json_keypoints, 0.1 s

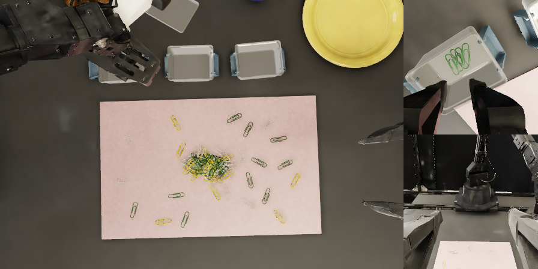R -3 -182 323, -2 100 8, 100 1 2, 62. L 175 146 54, -1 2 -100, -51 -86 -1, 20. Camera 3 -3 862, 7 2 -100, 0 -100 -2
{"right": {"points": [-0.7, -301.1, 313.4, -43.9, -182.1, 322.6, 38.6, -180.9, 324.0]}, "left": {"points": [176.5, 144.1, 174.2, 164.6, 128.6, 54.1, 185.4, 163.2, 54.4]}}

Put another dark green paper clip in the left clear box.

{"right": {"points": [-0.7, -301.0, 313.6, -43.8, -182.1, 322.8, 38.6, -180.9, 324.2]}, "left": {"points": [152.2, 133.7, 200.8, 138.0, 118.4, 80.8, 163.6, 151.4, 80.8]}}
